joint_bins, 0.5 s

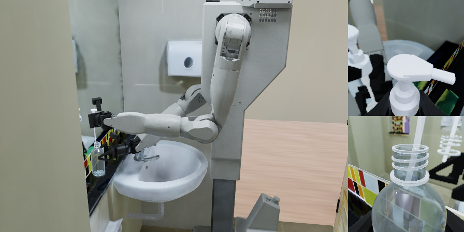R joints -20 6 35 37 -7 33 7, 649 169 108, 79 61 0, 61 -79 0, 65. L joints 8 5 9 -87 -11 13 63, 654 170 305, 60 -75 -27, -78 -62 -1, 29. Torso joints -30. Base. Camera 35 1716 911, 13 -93 -34, -99 -14 0

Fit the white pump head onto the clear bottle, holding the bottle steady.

128 128 128 128 128 128 128 165 126 128 129 153 129 105 124 41 128 128 128 128
